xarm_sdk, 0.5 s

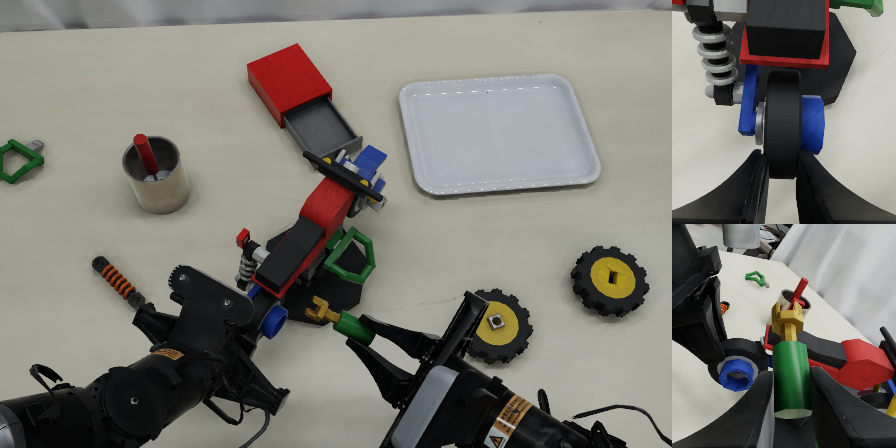R 175 -37 178, 64 73 -23, 73 -50 47, 19. L 209 86 92, 54 -35 -76, -56 -83 -1, 18. Camera -6 20 737, 47 -5 -88, -4 -100 4
right.set_servo_cartesian([175.3, -37.4, 178.1, 116.4, -58.6, 115.6])
right.set_gripper_position(160)
left.set_servo_cartesian([209.0, 85.7, 92.3, -179.1, -40.3, -34.4])
left.set_gripper_position(150)

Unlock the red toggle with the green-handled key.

right.set_servo_cartesian([180.4, -32.9, 141.1, 144.5, -63.5, 97.9])
right.set_gripper_position(0)
left.set_gripper_position(0)
